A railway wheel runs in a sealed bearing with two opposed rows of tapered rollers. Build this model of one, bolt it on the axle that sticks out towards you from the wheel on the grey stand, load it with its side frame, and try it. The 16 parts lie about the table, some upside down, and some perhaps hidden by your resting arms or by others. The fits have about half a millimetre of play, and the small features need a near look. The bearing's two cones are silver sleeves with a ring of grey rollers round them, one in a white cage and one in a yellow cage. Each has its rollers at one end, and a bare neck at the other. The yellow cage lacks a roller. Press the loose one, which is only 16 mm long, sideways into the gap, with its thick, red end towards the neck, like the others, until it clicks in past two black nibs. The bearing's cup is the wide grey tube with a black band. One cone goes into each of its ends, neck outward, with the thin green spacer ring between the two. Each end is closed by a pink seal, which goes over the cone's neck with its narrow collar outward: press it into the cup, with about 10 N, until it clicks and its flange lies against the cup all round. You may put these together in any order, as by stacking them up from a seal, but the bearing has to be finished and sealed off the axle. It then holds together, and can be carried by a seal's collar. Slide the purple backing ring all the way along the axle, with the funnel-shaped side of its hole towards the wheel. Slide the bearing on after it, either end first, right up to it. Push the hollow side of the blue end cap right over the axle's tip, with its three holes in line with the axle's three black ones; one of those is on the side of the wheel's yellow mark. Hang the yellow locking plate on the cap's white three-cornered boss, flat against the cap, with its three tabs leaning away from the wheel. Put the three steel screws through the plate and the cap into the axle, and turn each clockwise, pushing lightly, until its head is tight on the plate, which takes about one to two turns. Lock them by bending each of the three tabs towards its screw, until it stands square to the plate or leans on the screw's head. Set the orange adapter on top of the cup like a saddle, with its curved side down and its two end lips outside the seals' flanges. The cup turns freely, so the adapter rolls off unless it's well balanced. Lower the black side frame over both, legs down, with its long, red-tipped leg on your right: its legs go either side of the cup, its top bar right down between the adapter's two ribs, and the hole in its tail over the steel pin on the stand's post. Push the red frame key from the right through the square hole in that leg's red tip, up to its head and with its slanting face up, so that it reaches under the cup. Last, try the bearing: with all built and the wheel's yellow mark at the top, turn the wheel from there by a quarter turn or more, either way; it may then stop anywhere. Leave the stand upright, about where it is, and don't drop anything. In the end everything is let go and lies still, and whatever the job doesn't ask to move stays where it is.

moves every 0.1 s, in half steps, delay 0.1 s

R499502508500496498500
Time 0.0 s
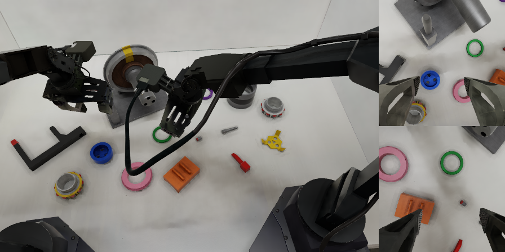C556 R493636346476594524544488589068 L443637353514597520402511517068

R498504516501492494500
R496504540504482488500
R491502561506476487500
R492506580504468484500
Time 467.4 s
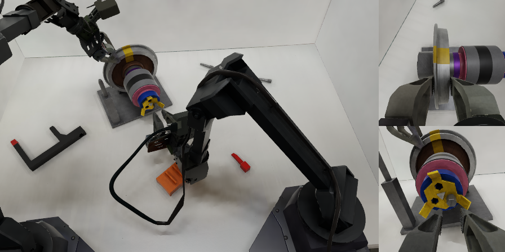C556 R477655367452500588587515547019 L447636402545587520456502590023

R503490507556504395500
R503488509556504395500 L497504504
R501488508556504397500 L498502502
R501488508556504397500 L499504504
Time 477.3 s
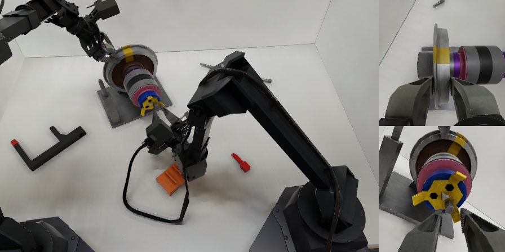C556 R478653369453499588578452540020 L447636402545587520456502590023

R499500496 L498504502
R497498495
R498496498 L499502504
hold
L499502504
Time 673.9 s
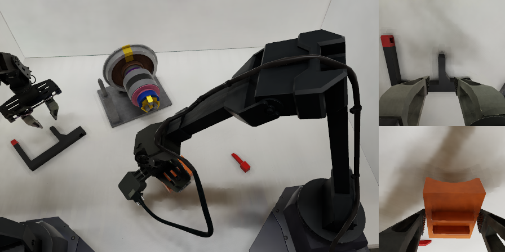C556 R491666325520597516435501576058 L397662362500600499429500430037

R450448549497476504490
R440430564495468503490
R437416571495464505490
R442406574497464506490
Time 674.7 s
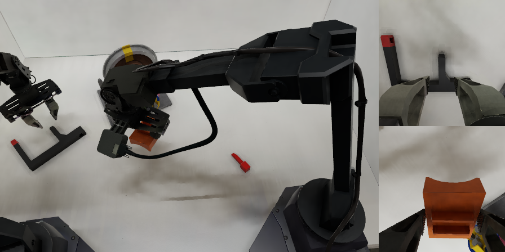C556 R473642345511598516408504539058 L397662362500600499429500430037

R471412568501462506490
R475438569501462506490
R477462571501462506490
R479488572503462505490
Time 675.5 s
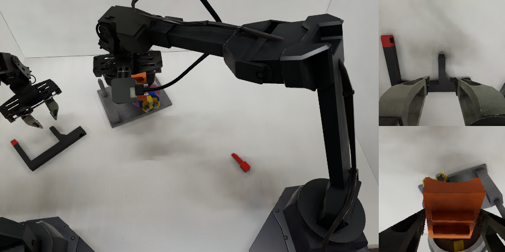C556 R465629370497598519401500483058 L397662362500600499429500430037

R490512567506470501490
R492510555506476501490
R493506535504488503490
R494506527504490503490
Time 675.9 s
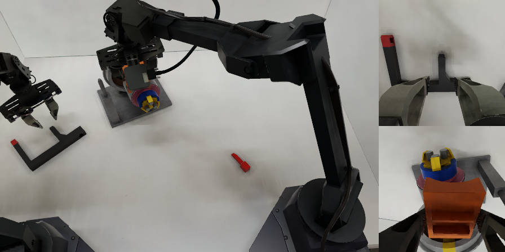C556 R464630379493598520405500469058 L397662362500600499429500430037

R494506525504488501490
R496508528504488501490
R498508528502490500490
R498506526502492500490
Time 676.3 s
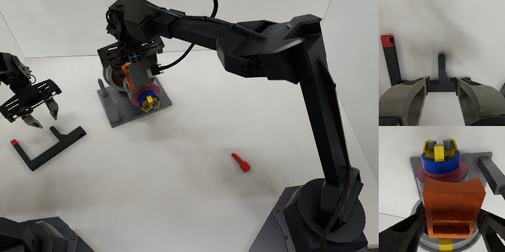C556 R463630382491597521408500461058 L397662362500600499429500430037

R497504522
R495504519504494501490
R497506522504492501490
R497506518502494500490
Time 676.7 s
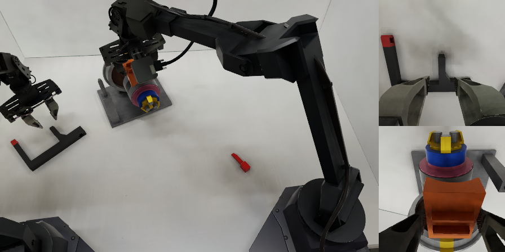C556 R463631384490597522410501456058 L397662362500600499429500430037

R500504516
R498506510
R499504508
R497504506
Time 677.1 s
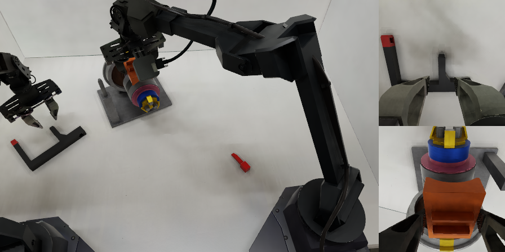C556 R463631386489597522411501455058 L397662362500600499429500430037

R497506504
R499502506
R499502504
hold
hold
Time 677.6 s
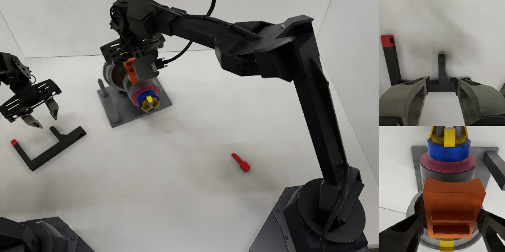C556 R463631387489597522411501455058 L397662362500600499429500430037

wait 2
R500510500
R502516502
R500520500502500500490
R502520498
R507522497
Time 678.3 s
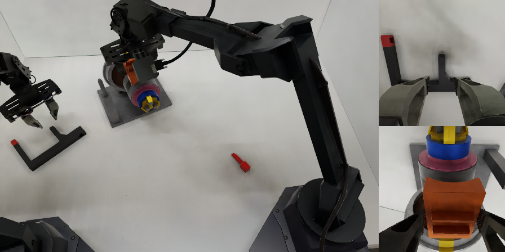C556 R462632387488596524411500454058 L397662362500600499429500430037

R507524497
R507528495
R507526495
R509520497
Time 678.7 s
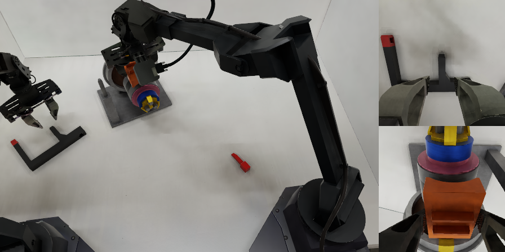C556 R462635388488596524411500454058 L397662362500600499429500430037

R507516495
R507514495
R505514493
R505510495
R507510493
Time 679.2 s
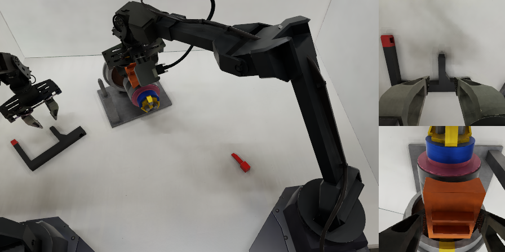C556 R462636388488596524411500454058 L397662362500600499429500430037

R507510495
R503504496
hold
hold
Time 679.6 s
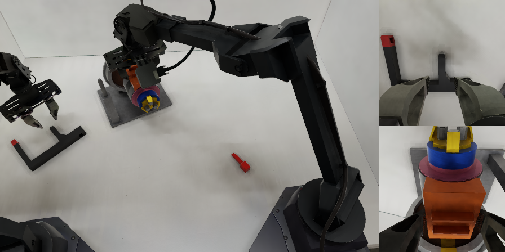C556 R463637387489597523411501455058 L397662362500600499429500430037

hold
R500500500500500502490
R500502500
R498508500501498504490
R498510500
R500510502
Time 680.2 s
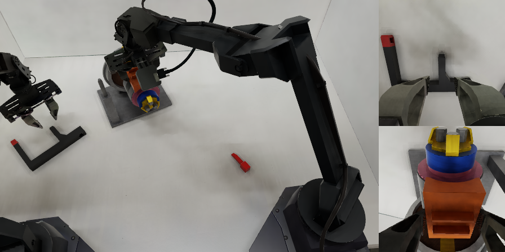C556 R463639387488597523411500454058 L397662362500600499429500430037

R502504502
R500504502
R500506500
R500506500
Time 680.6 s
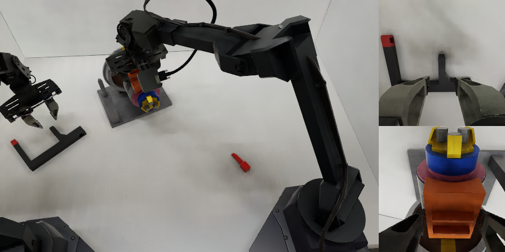C556 R463640387487596524411500454058 L397662362500600499429500430037

R500504500
R498506498
R500506500
R500504500
hold
R500504500
hold
R498504498
R500504498
hold
hold
hold
R498504500
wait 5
R500502500498500498514
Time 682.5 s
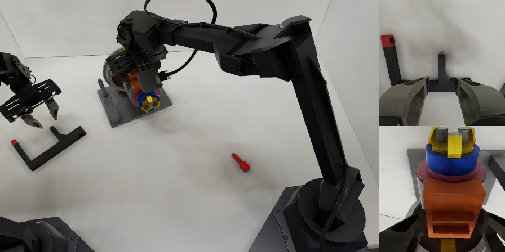C556 R463640387487596524411499454058 L397662362500600499429500430037

R498502500500500500511
R500502502500500500509
R500492502
R500492502
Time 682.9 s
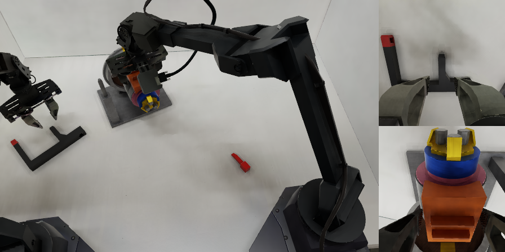C556 R463642387487596523411499454067 L397662362500600499429500430037

R498492500
R500494502
R498472502
R500454500
R500438502
R498426502
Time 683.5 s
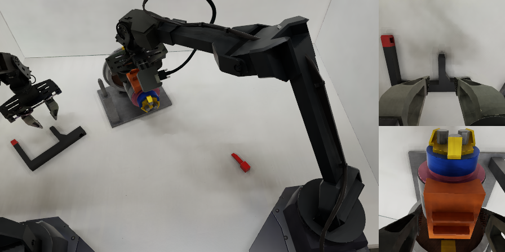C556 R464639387489597522411500454067 L397662362500600499429500430037

R497440504
R497460504
R496474501
R496478501
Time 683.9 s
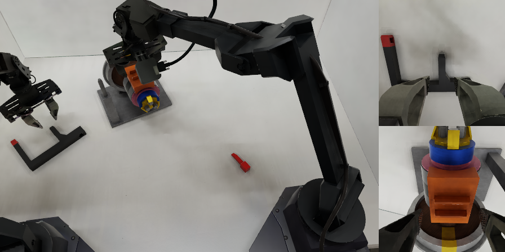C556 R464634387489597522411500455067 L397662362500600499429500430037

R496476501
R498482500
R498488500
R498496500
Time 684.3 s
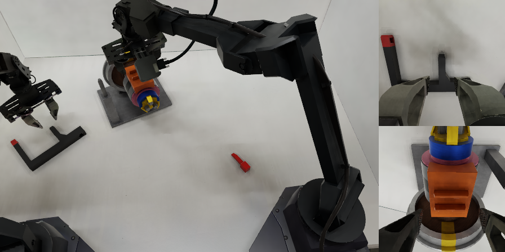C556 R463631387488596523411500455067 L397662362500600499429500430037

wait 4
L502508500
L500514500
L498532498
L499550496498502500500
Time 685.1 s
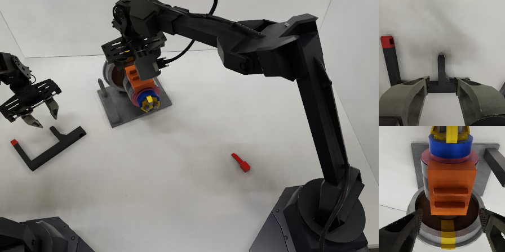C556 R463631388487596523411499454067 L396663363500600500429500430037

L501544492
L501540492
L501540494
L501542492
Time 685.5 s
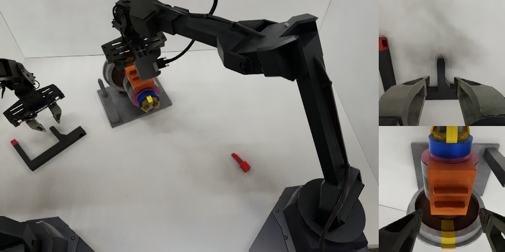C556 R463631388487596524411499454067 L396668363500600500428500430037

L501532492
L501528492
L501528492
L501528492
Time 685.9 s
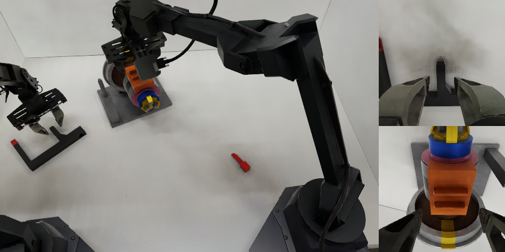C556 R463631388487596523411499454067 L396672363500600500428500430037

L503528492
L501524494
L501524494
L501522492
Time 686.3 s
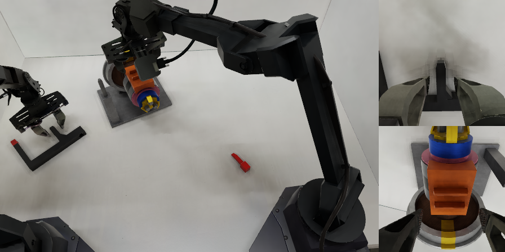C556 R463631388487596523411499454067 L396675362500600500428500430037

L501518494
L501512494
L503512492
L501510494
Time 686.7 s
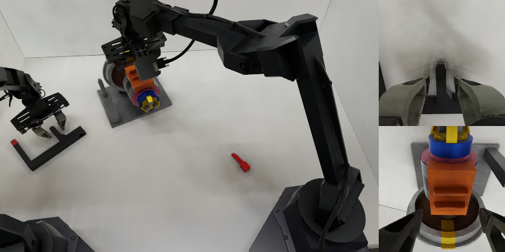C556 R463631388487596523411499454067 L396676362500600500428500430037

L501510494
L501506494
L501504496
L501504496
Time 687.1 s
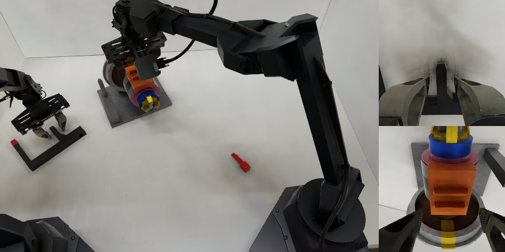C556 R463631388487596523411499454067 L397677362500600499428500431037

hold
hold
hold
hold
L500498502498500500463
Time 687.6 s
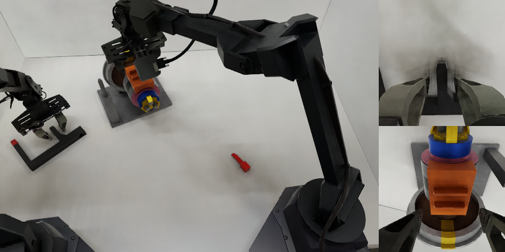C556 R463631388487596523411499454067 L397677362500600499428499431037

L500498502498500500463
L500500502500500500478
L497498506502500500486
L497498504502500500486
